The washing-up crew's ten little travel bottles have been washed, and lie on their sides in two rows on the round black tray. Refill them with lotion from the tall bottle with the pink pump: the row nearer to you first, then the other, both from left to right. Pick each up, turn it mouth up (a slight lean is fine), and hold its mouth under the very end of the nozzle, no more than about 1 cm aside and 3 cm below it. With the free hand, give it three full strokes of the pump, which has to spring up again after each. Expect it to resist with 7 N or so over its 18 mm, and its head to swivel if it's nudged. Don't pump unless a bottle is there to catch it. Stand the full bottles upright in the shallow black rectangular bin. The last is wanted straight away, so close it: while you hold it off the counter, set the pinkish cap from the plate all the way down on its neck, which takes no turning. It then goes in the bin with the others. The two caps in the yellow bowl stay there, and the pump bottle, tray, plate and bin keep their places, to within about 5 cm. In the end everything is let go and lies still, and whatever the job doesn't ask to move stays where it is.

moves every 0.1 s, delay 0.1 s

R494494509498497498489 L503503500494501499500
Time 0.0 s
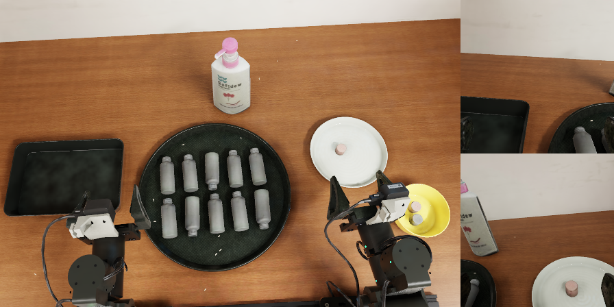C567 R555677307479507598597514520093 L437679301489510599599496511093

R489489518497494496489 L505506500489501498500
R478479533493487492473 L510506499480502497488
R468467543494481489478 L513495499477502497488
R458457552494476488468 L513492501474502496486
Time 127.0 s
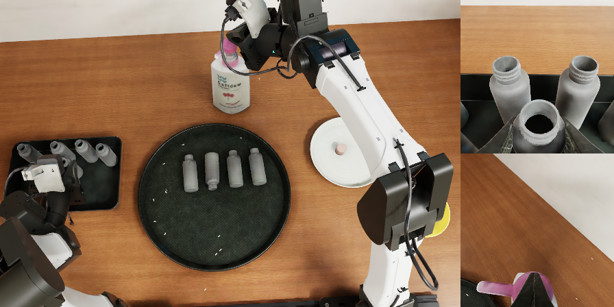C567 R493655371428551547555500583000 L401706324492536593600500508030

L501502499
hold
hold
L500501500500500499531
L500501500500500499531
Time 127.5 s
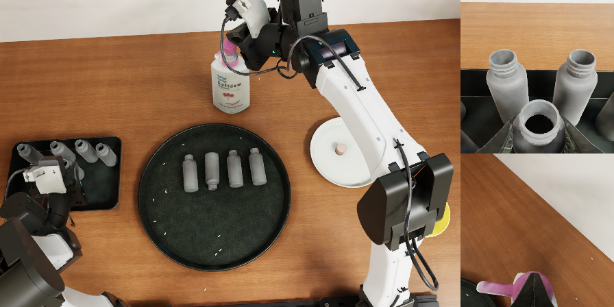C567 R493655371428551547555500583000 L401706323493536593600500508033

L500500500500500500524
hold
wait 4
L500490494
L501480488
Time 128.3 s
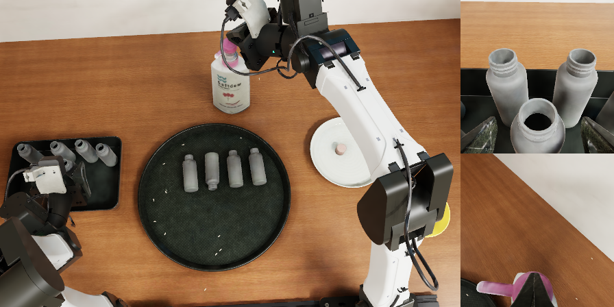C567 R493655371428551547555500583000 L402707323493537593600499508060

L503458479500501500500
L503440473501501501500
L518448484492503499500
L533462500483504496500
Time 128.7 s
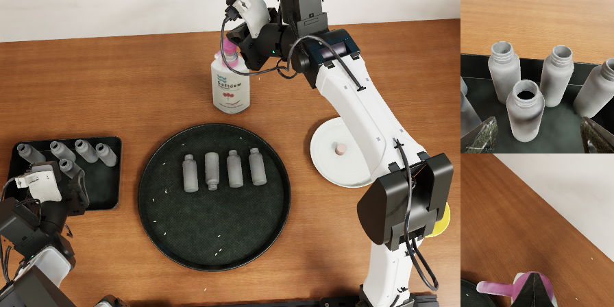C567 R493655371428551547555500583000 L406700315496546589599491509060

L539474513477504495495
L536479516475501496495
L534485516473497497495
L534491517471496497500
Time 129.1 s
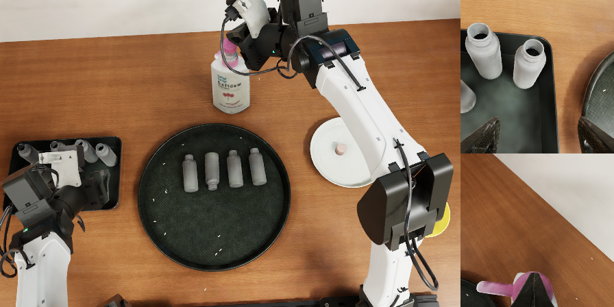C567 R493655371428551547555500583000 L424696315512572568598480503055

L536497517469495498500
L537499517469494499500
L539501518469494501500
L541504518469495502500
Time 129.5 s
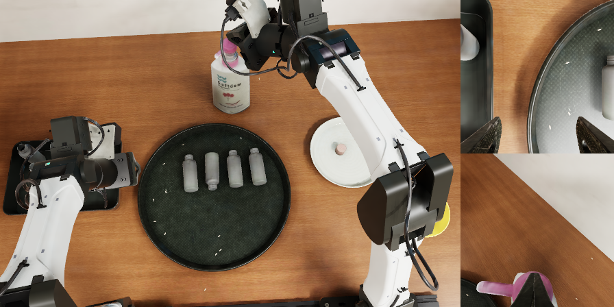C567 R493655371428551547555500583000 L443699317519594527597477510053

L542507519470496505500
L543509519471497506500
L539510518475498508495
L536511518478499508495
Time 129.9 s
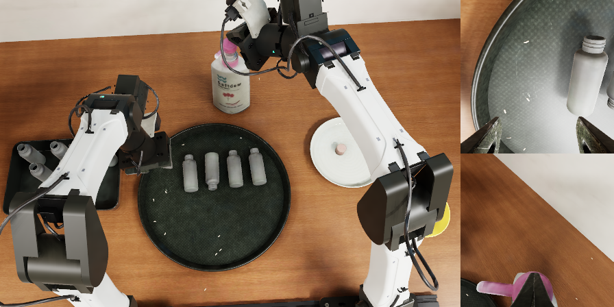C567 R493655371428551547555500583000 L459704321516598487598486515051

L529509515483499508500
L524508514486500508500
L515504511491499507500
L511502510495500505500
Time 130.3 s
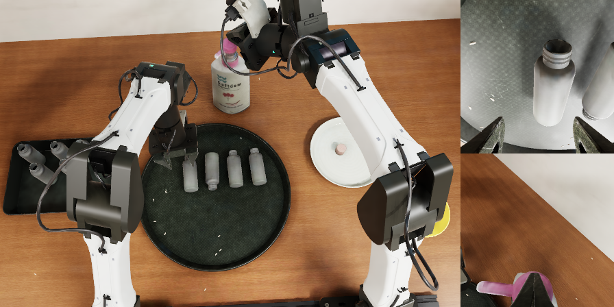C567 R493655371428551547555500583000 L468708323509594467599496515049

L504499507498499504500
L501497507
L498496505
L498496504
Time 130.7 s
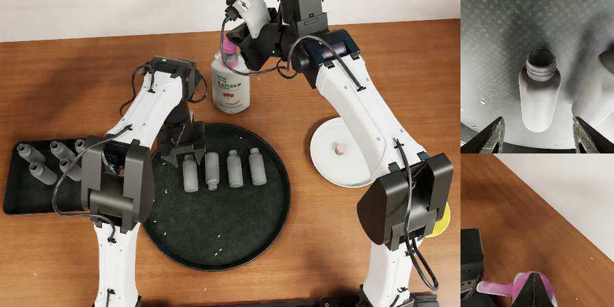C567 R493655371428551547555500583000 L470709324507593464599499516049

L498497503
L498497503
L499498503
L499499502
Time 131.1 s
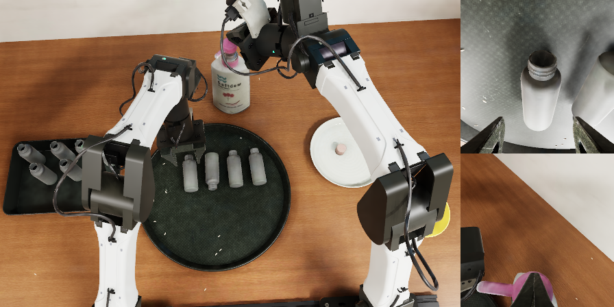C567 R493655371428551547555500583000 L470708325506593464599500516049

hold
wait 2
L500508499500502499500
L500516499500503499500
L500525499500504500500
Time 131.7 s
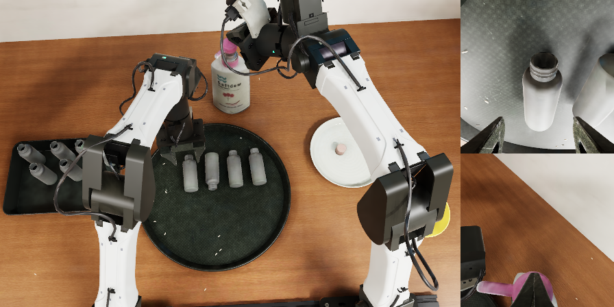C567 R493655371428551547555500583000 L470708326506593465599500516049

L499531496498504500500
L499529494497504500500
L499524494497503500500
L499516494498503500500
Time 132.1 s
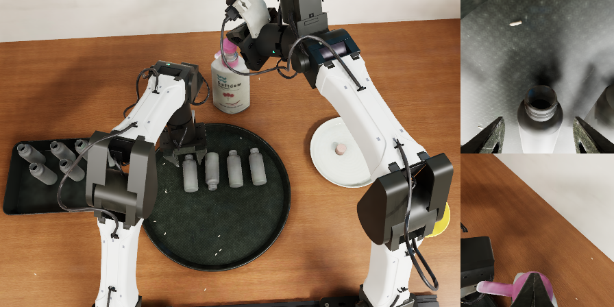C567 R493655371428551547555500583000 L470716327505594465599500514049

L499510494498502500500
L499507494498502500500
L499507494
L500507495
L500507495
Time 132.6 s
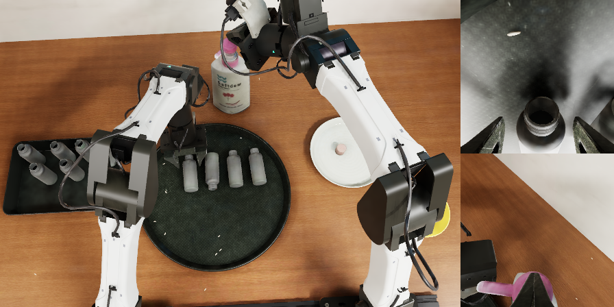C567 R493655371428551547555500583000 L470718327505593465599500514049

L500505495
L499503497
L500501498
hold
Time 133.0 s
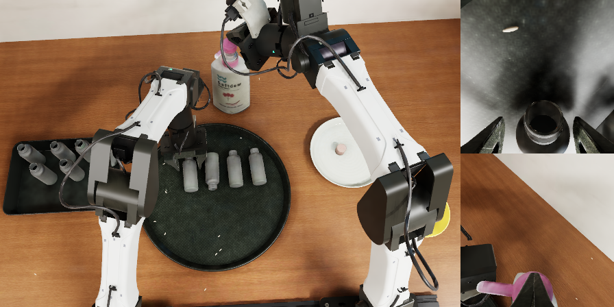C567 R493655371428551547555500583000 L469719325504593463599501513049

hold
hold
hold
L500500500500500500460
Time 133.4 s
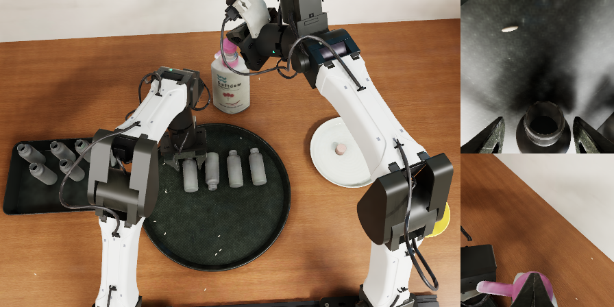C567 R493655371428551547555500583000 L469719325504593463599501512049

L500500500500500500460
L500499501500500500470
L500499500500500500470
L500500501501500499470
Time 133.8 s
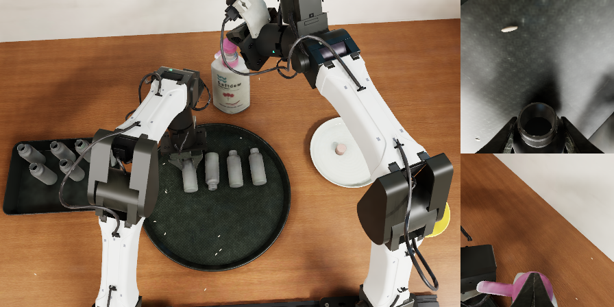C567 R493655371428551547555500583000 L469719325504593463599501512030

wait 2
L500485500
L500470501
L504451510512505496490
L509436525525510491490
L512431533537514487490
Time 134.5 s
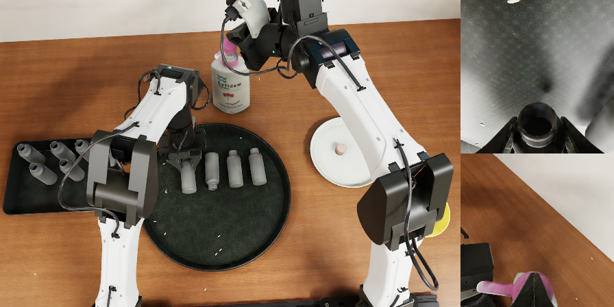C567 R493655371428551547555500583000 L469714325504593464599499510030

L513435532540517485490
L511446524537519486490
L510455520535520488490
L511456518535521487490
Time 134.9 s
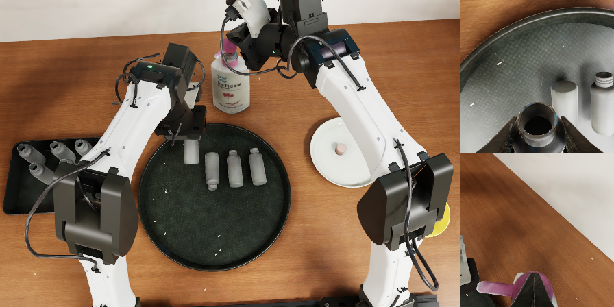C567 R493655371428551547555500583000 L474697338515598508598485490030

L512452518535521487490
L512450519536521486490
L511451521536521486490
L515456522533520488490
